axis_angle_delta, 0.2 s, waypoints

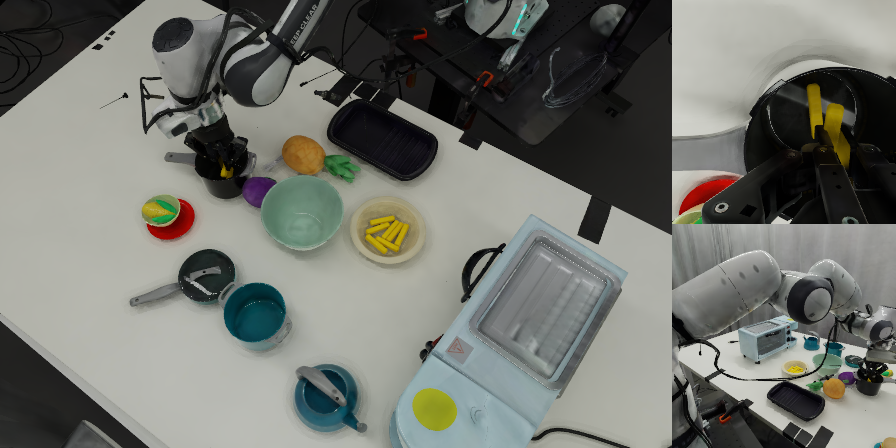R 753 -108 67, -2 6 -100, -61 79 5, 12. Camera 995 513 981, -31 -34 -89, -74 67 1

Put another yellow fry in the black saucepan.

position: 0.7 -0.6 -2.4; rotation: -0.95 -0.15 -0.28 3.5; gripper: 0.0
